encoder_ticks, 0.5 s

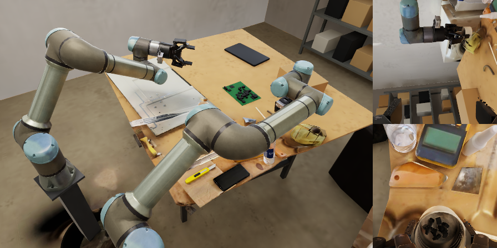R joints 78 -31 31 -91 -90 4, 866 -339 126, 0 0 -100, 25 97 0, 58. L joints 85 -51 84 -203 -144 -76, 759 148 355, 50 -85 -13, 0 14 -99, 87. Camera -129 -574 993, 54 47 -69, 65 -76 0
2938,1697,2402,1016,1019,2092,58,3011,1473,3005,-262,411,1180,87

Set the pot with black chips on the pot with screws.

2993,1642,2452,1020,1019,2083,18,3011,1473,3005,-262,411,1180,87
